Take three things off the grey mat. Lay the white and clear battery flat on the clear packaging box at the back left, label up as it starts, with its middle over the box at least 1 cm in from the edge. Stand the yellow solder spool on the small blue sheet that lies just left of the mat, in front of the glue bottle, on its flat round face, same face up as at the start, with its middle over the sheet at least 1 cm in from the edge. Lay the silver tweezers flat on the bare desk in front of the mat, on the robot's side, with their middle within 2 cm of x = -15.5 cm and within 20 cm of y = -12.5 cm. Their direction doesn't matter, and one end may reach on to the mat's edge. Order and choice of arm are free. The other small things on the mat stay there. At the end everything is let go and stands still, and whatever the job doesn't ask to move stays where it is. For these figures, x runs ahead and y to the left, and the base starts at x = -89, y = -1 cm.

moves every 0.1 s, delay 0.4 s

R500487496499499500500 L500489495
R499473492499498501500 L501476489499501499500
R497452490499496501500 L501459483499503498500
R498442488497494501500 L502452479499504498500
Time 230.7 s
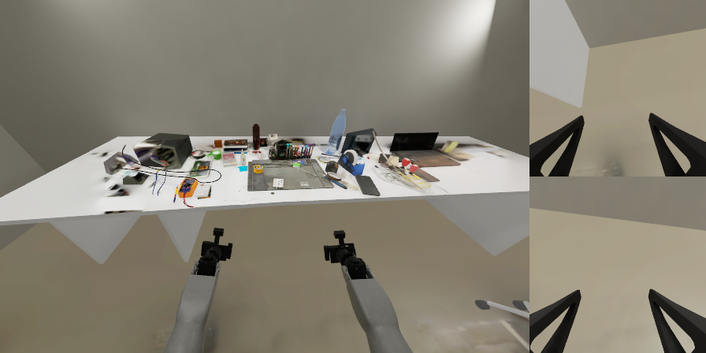C535 R590687364508561579599487500089e579656212 L446686367495562579599514496089e451656216 E500536

R494439490496490501500 L500446481498504499500
R494437493496488501500 L503445484498505498500
R491437496493483500493e659417531 L504448486498506498500e389450503
R492449495493485499493e642420531 L502461494498504500500e392449511
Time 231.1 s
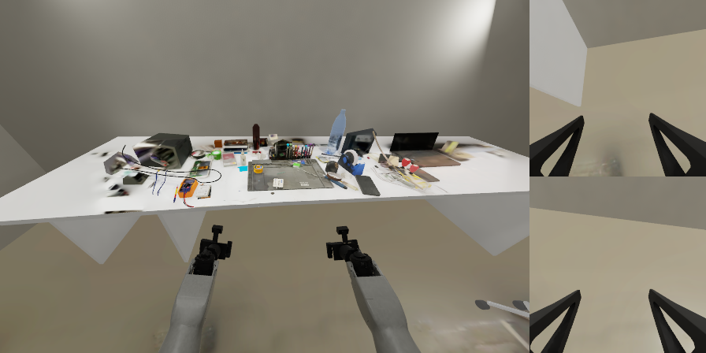C535 R589675361504564577599489503089e583656212 L448675363498563577599511493089e449656214 E500536

R489436494490480499500e658400547 L503452493496506500500e376439524
R485429495487474499500e667380563 L509437495494508499500e368428539
R482424495484470498500e670361577 L512422497494510498500e364420554
R478420499482465497491e665342593 L516413501493512498500e364408568
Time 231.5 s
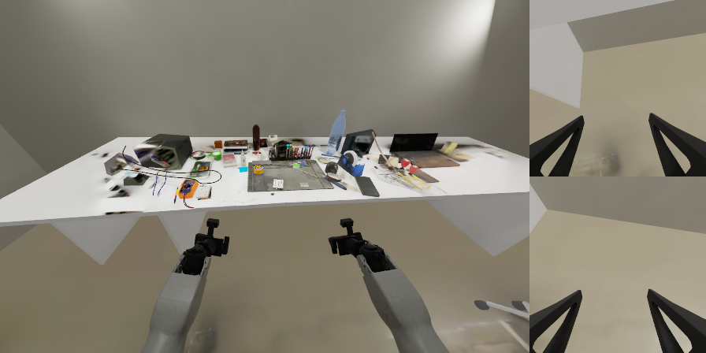C536 R585662358494565576599493514084e601652212 L447661355503564577599508490089e437654209 E500536

R485428496482469496491e650346585 L513426498492511499500e378411562
R487422500480467495495e640333594 L515417501491512499500e385403570
R498432497481472494494e625340582 L510430498492510500495e399407562
R496430508480469493494e608332595 L514427510491510500495e415409573
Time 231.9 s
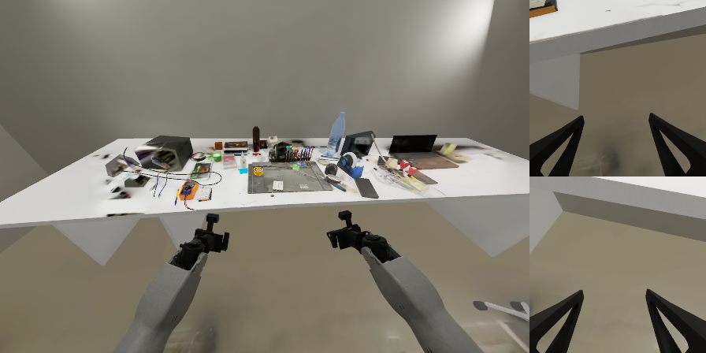C535 R581653361484565574596495526080e622642220 L451652355507564576599505487089e419646213 E500536

R495428520478467491500e591322607 L517424522491511501500e430408584
R494435530478468491495e573327610 L518432533492509501500e444411587
R495441539478469490495e558331613 L517440542492508501500e458417587
R497444549478470489500e545334616 L517448549492507501500e469422586
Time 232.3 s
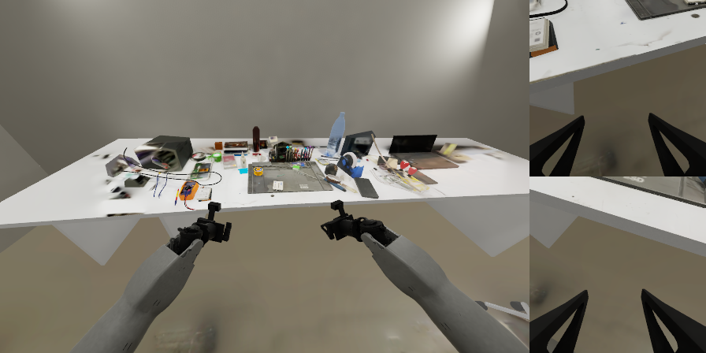C535 R571642363471568568590496543068e637630234 L456639357515566574598502479086e401635224 E500536

R506447547480474489500e542339605 L511456543493505502500e471426574
R514449544481478489500e540344594 L507461536495503502500e472429562
R519452543482480489500e536349587 L502465533496502502500e474432553
R518454553483481489500e525353590 L503470541497501502500e484440554
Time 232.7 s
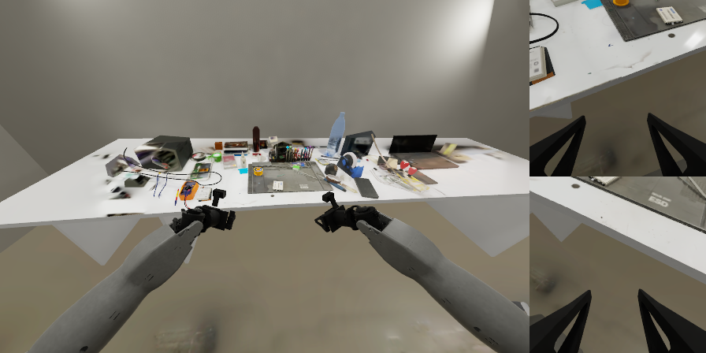C535 R562636366462570560583496556061e644619247 L461628362521568571596500471085e391623238 E500536

R523457550485484489500e523359581 L500475535497500502500e485445545
R520458560486484489500e511363585 L503479542e495453547
R524460556487486490500e511369577 L502482535e494457538
R527461553488488490500e510375568 L499485527e493461529
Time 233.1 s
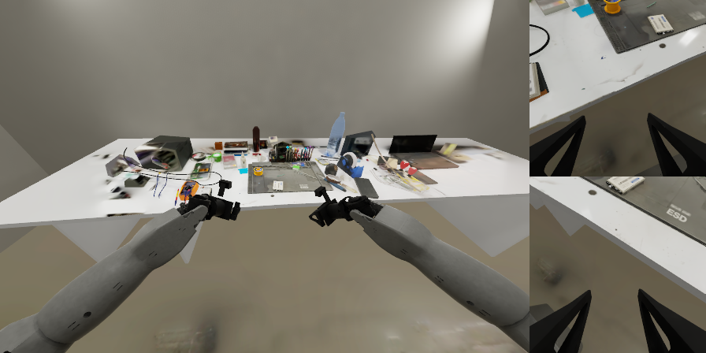C535 R556634369457573553576497565061e646610257 L465623368524570567595499467085e387613250 E500536

R523462562489488490500e499379573 L503486532500500501500e500467531
R525463558491490490500e499385565 L500488525e498471523
R527465553492492491500e500391557 L499489517e496475515
R526466551493493492500e497397553 L501491510
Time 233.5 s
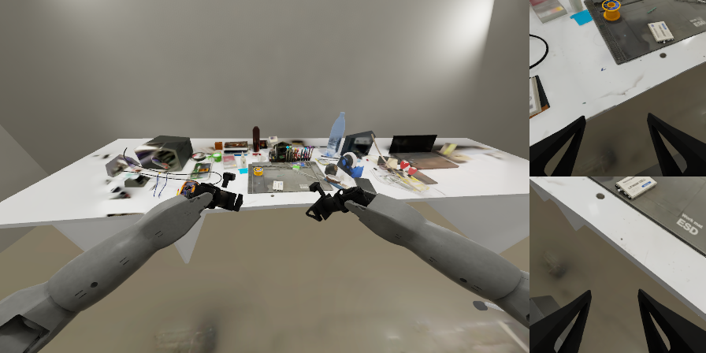C535 R552632373455577546570499571061e647600266 L468621375524572565594499466085e386604259 E500536

R519467560494491492491e486402558 L503493519500500500500
R512468568495490491491e474408563 L509499528e512487524
R511469562496492492500e475418556 L511500520e507482520
R502469567496490492500e464424560 L515492522500502499500e509481522
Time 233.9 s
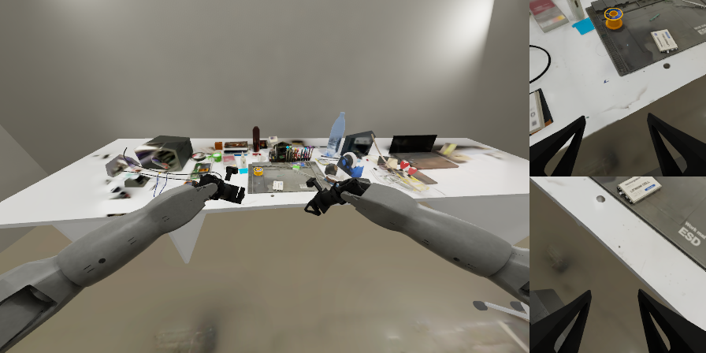C535 R551631378455580539566501575061e647590275 L468618383523572565594501466085e385595267 E500536

R503471561497491493500e466434552 L507488520
R501472559499492493500e464443548 L503491525501500500500
R498473553500493494500e465453542 L511498522e512486519
R496476545501494495500e468464534 L512503522e513483521
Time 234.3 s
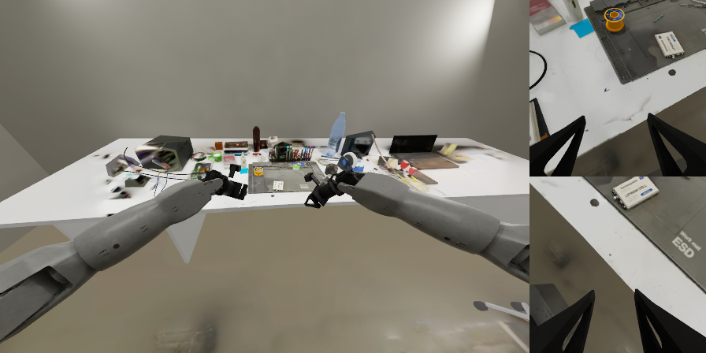C535 R552630384455582535563502578052e645581282 L470621389522574564594501466085e388592273 E500536

R493480533501495496500e474476525 L511495520499501500500
R491486519502497498500 L507487518
R493495503 L505493513500500500495
R500506498 L505500508499501500495e502483509
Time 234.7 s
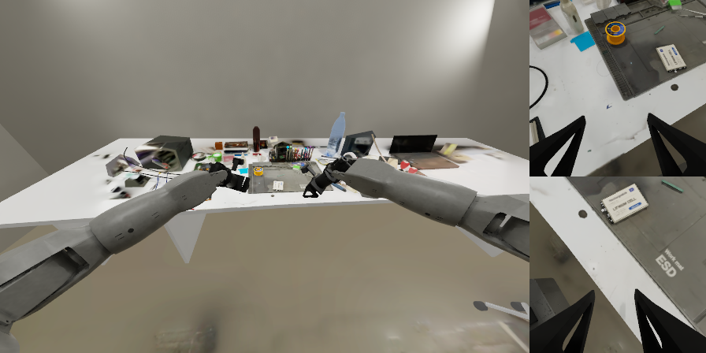C535 R551627397456586527557503582052e637569293 L473619399523574563594501465085e392588280 E500536

R503506498 L504503506e500480508
R502503498 L502496508
R501503498 L501487512
R501503498 L504494508
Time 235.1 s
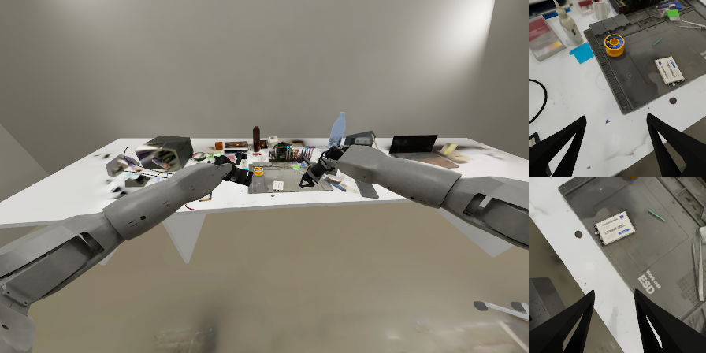C535 R548620405456586528553500585052e631563299 L475617406524574563593501464081e396584286 E500536

R501503498 L505500504e501484506
R501502498 L504502501e499485504
L500495502
R501498501 L499490504
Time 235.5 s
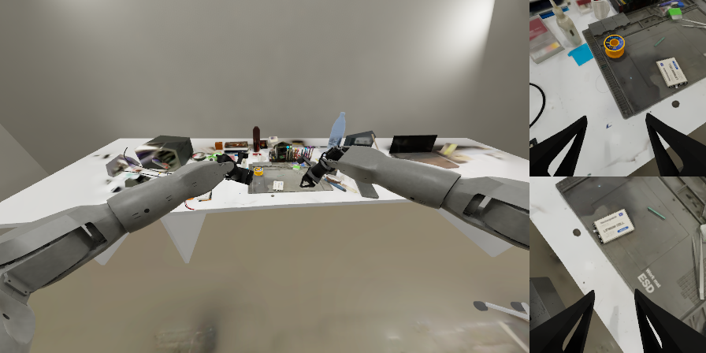C535 R548621405457586528554500584052e631563299 L476616409524574563593501464080e397579289 E500536

R500498501 L499496501
R499498500
R499498499
hold
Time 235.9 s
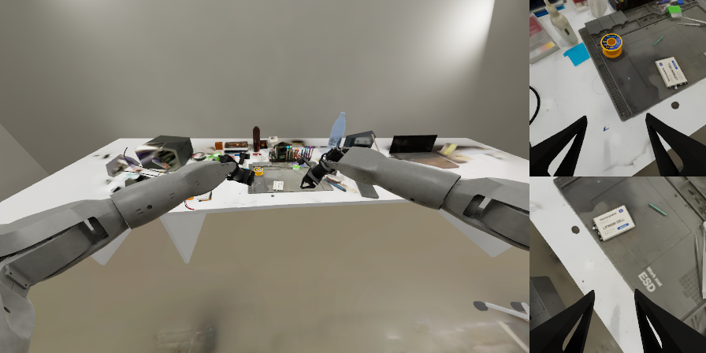C535 R549622405457586527554500584052e631564299 L477617409524574562593501463080e397576290 E500536

R500498501
R500498501
R500498500
R500498499
R500498500
R500498500
R500498500
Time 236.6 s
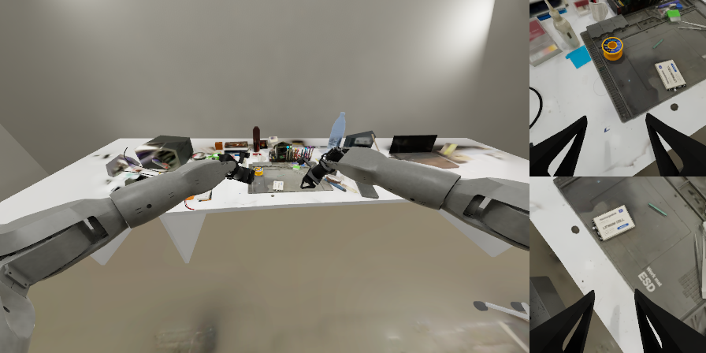C535 R549622405457586527554500584052e631564299 L477616410524574563593501463080e397576291 E500536

R500498500
R500498500
R500498500
R500498500
R500498500
R500498500
R500498500
R500498500
R500498500
R500498500
R500498500
R500498500 B505499500
B510497500
R500498500 B514495500
R500498500 B517493500
R500498500 B518492500
B518492500
R500498500 B518492500
B518492500
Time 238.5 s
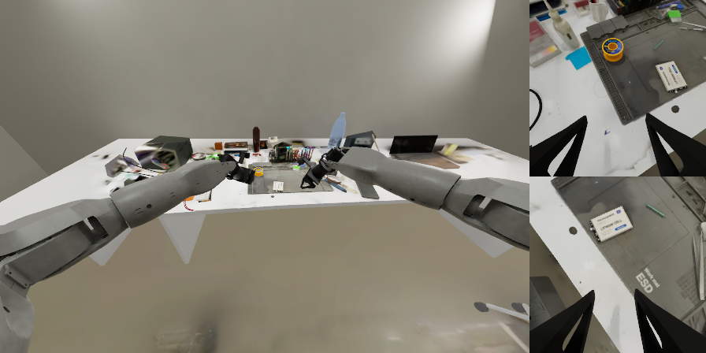C536 R551629402457586528554500584052e632570295 L480623408525574562593501462080e399583289 E500536

B518492500
R500498500 B518492500
B519492500
B519492500
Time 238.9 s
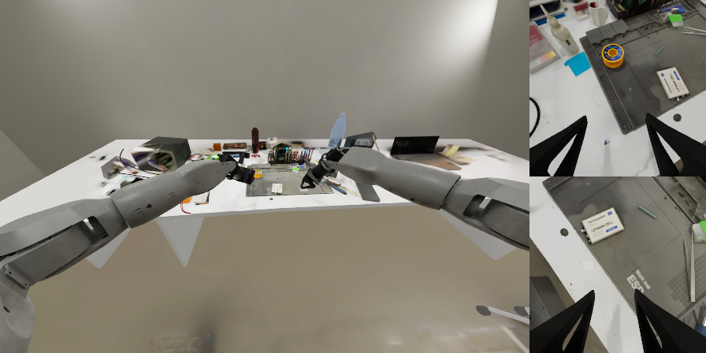C535 R551623407457586528554500584052e632565301 L480618412525574562593501463080e399577294 E500536

B519492500
B518492500
B518492500
R500498501 B518492500
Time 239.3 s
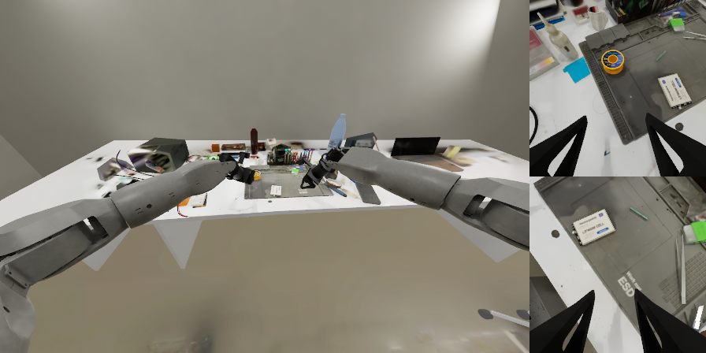C535 R549622406457586528554500584052e630564300 L478617412525574562593501463080e397576293 E500536

B518492500
R500498500 B518492500
B518492500
B518492500
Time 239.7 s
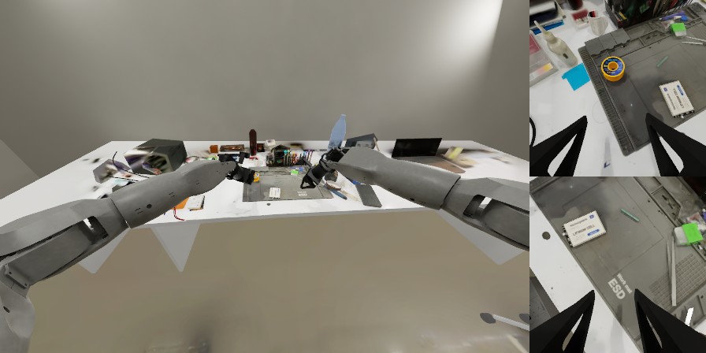C536 R550624404457586528554500584052e630566298 L478619410525574562593501462080e397579292 E500536

R500498500 B518492500
B518492500
B518492500
B519492500
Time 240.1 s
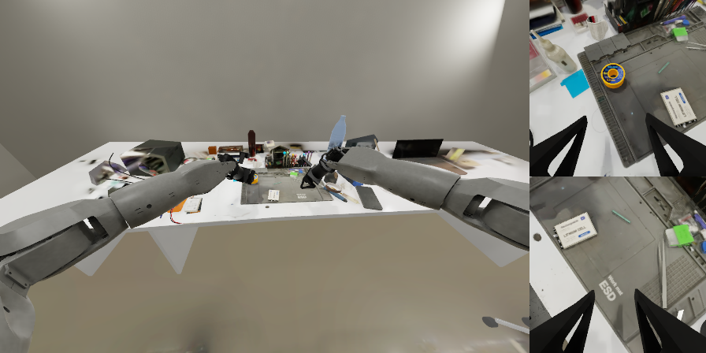C536 R551624405457586527554500584052e632565300 L479618411524574563593501463080e399578292 E500536

B519492500
R500498500 B519492500
B518492500
B518492500
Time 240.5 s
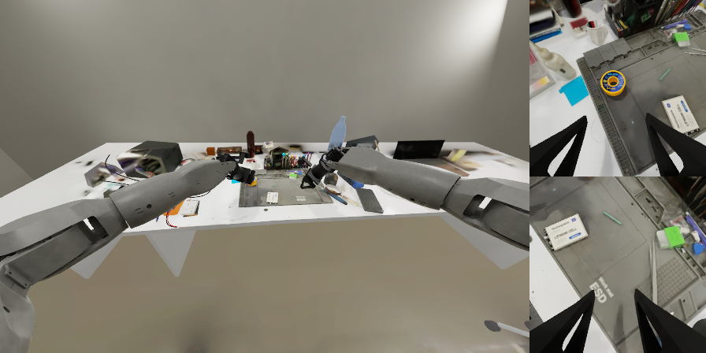C536 R548623406457586528554500584052e629565300 L477618412525574562593501462080e396578293 E500536

B518492500
R500498500 B518492500
B518492500
B518492500
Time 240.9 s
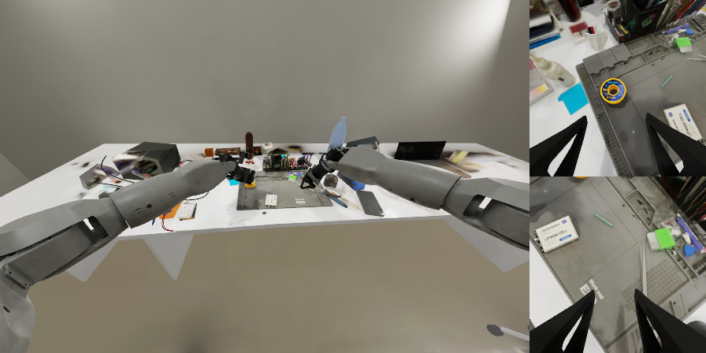C536 R548626402457586528555500584052e629568295 L477621408525574562593501462080e395580289 E500536

R500498501 B518492500
B518492500
B518492500
B518492500
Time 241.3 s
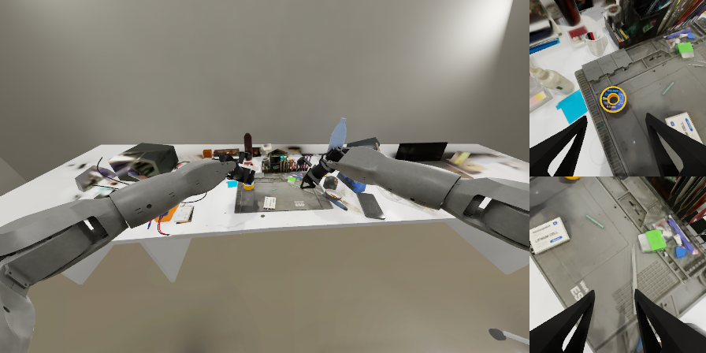C535 R546621401457586527554500584052e628563295 L475616406524574563593501463080e394575287 E500536

B514494500
B509496500
B505497500
hold
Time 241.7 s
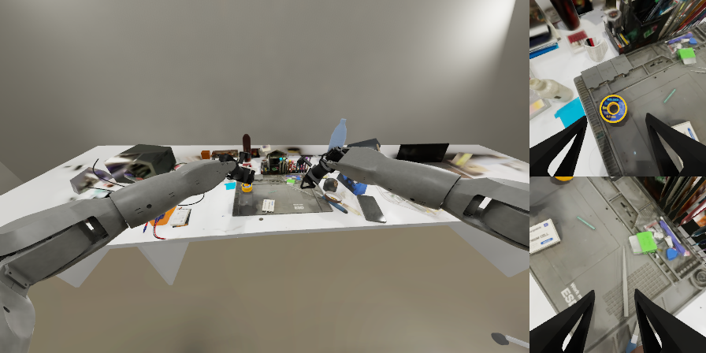C535 R549624407457586527554500584052e631566301 L478619412524574563593501463080e397578293 E500536

hold
hold
hold
R501501501499499500492
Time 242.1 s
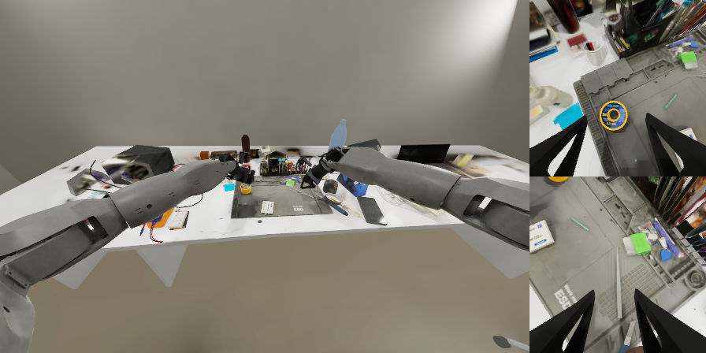C536 R552622405457586527554500584052e633564299 L480617410524574563593501463080e400576291 E500536

R501503503498497501492
R502505505499497501492
R501501505
R499501502
R499504501
R499504501e497509500
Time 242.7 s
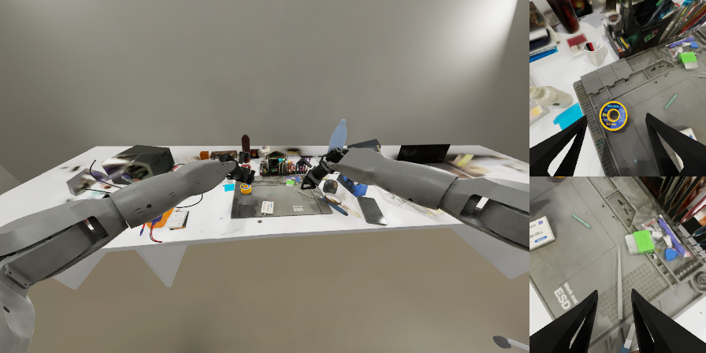C536 R552625404456586524552503586043e633564300 L480617410524574563593501463080e400576291 E500536

R499505501e497510500
R500511498
R501512497
R500508499
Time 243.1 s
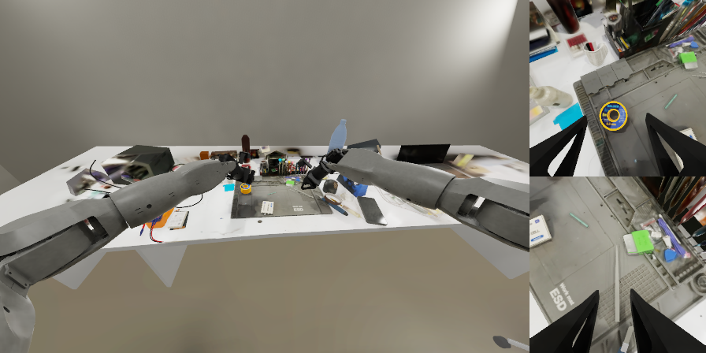C536 R552625406455586524551502586041e632565300 L480617410524574563593501463080e400576291 E500536

R499506501
R499505501
R499507500
R500507500
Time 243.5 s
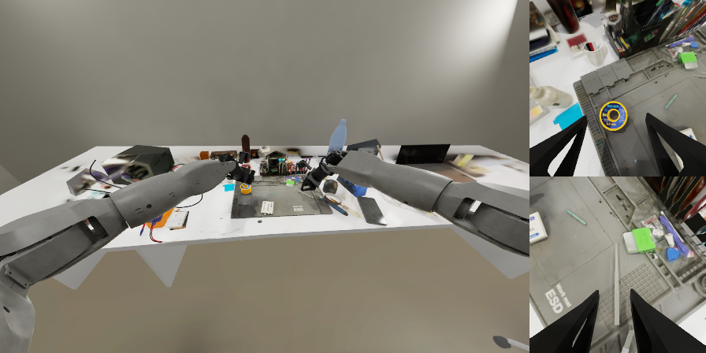C536 R552628405455586524551503586041e632568300 L480617410524574563593501463080e400576291 E500536

R500506500
R500506501
R500507501
R500507500
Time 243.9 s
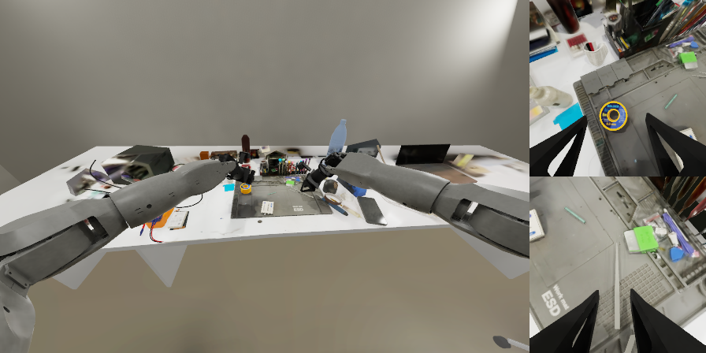C536 R552630405455586524551503586041e631569300 L480617410524574563593501463080e400576291 E500536

R500508500
R500508500
R499507500e497507500
R499507500e497508500
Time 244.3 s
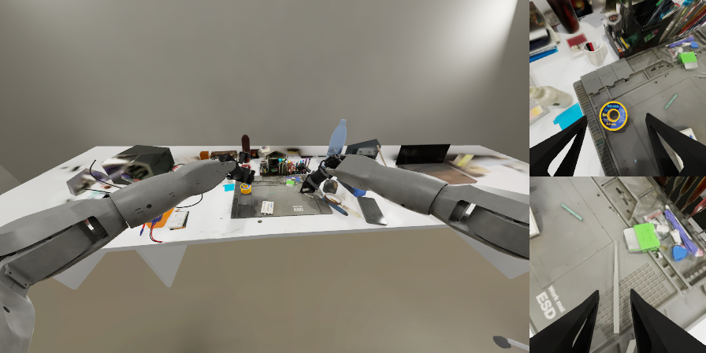C536 R552632406454586524551503586041e631570300 L480617410524574563593501463080e400576291 E500536

R499509499
R500508499
R500507500
R500506500
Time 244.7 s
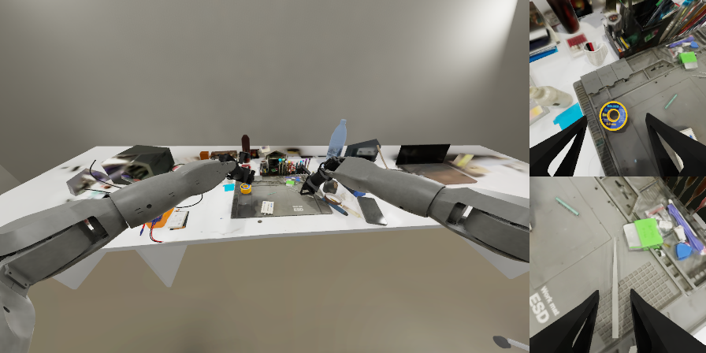C536 R552634406455586525551502586041e630571300 L480617410524574563593501463080e400576291 E500536

R500506500
R500500500
hold
hold
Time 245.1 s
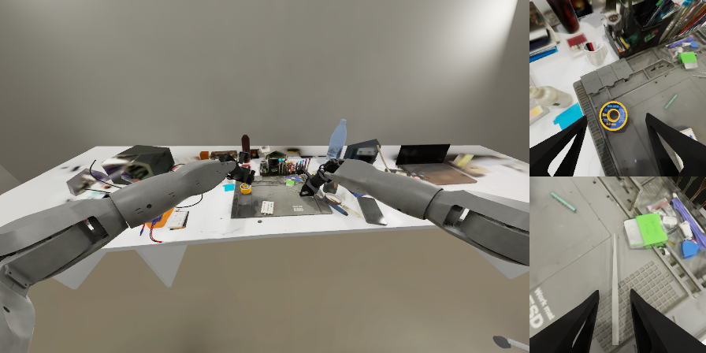C536 R552637406455586524551503586041e630573300 L480617410524574563593501463080e400576291 E500536

hold
R500499500500500500492
R500497500500500500492
R501497500500500500485
R501497500500500500485
R501497501500500500485
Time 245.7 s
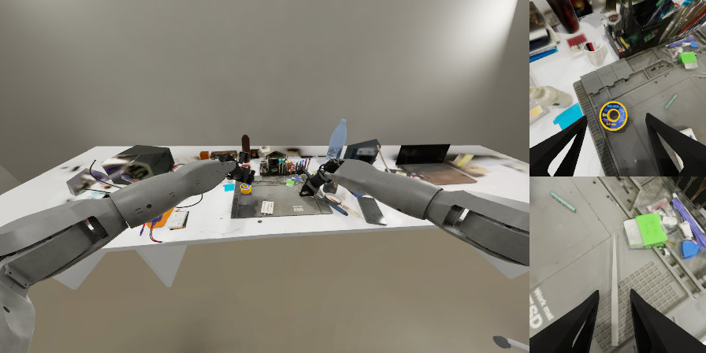C536 R552637406454586524551503586039e630573300 L480617410524574563593501463080e400576291 E500536

R501497501501501500488
R502498502501501499490
R502498501500500500494
R500498500500500500495
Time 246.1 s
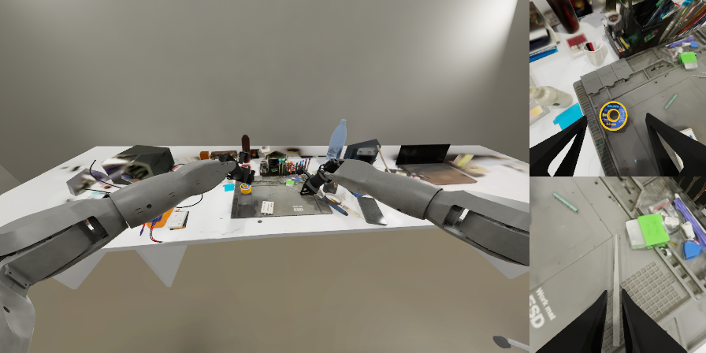C536 R552637406454586523550503586017e630573300 L480617410524574563593501463080e400576291 E500536

R500498500500500500495
R500492500
R500487500
R501474500
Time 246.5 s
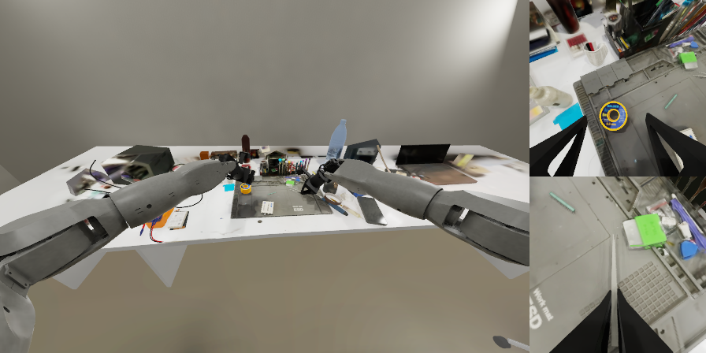C536 R552637406455586525551502586007e630573300 L480617410524574563593501463080e400576291 E500536

R501461501
R501467503
R500480504
R500495501
R500502498
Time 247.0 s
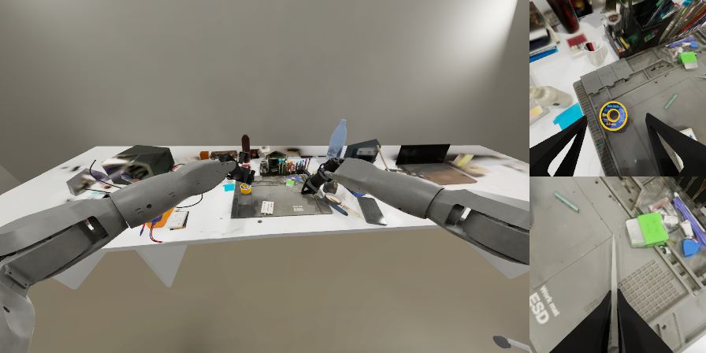C536 R552634405455587523551504586007e630572300 L480617410524574563593501463080e400576291 E500536

R500501498
hold
R500497500
R500498500
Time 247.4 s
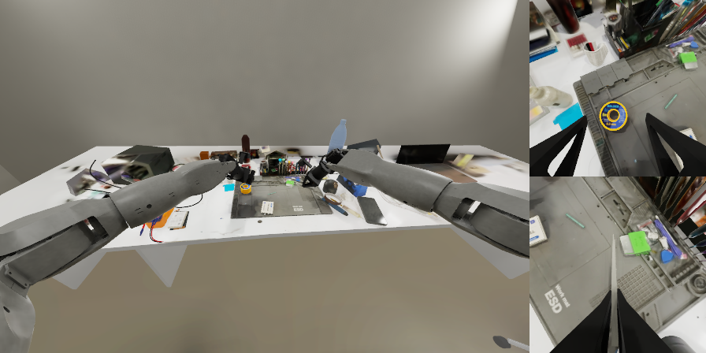C536 R553626407455586525551502586007e631568300 L480617410524574563593501463080e400576291 E500536

R500498500
R500498500
R500498500
hold
R500498500
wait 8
R500498500
hold
hold
hold
R501498489500498500504 L499508503
R501498478500496500500 L498518506
R503498468500494500500 L496527506
R505499464500493499500 L500530503
R505499467501494499500 L502524502e504499503
